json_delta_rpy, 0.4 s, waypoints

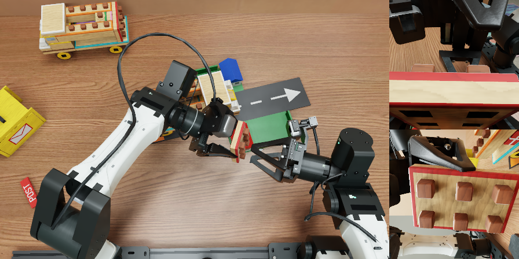R 213 -98 229, 30 94 -15, 1 -16 -99, 93. L 246 -58 219, -32 -89 -34, -94 33 1, 63. Camera 31 40 899, 34 -1 -94, -2 -100 0

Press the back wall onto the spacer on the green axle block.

{"right": {"position": {"x": 11.9, "y": 19.4, "z": -8.0}, "rotation": {"roll": 0.1, "pitch": 3.7, "yaw": -2.1}, "grip": 1.00}, "left": {"position": {"x": 0.0, "y": 0.0, "z": -0.1}, "grip": 0.24}}
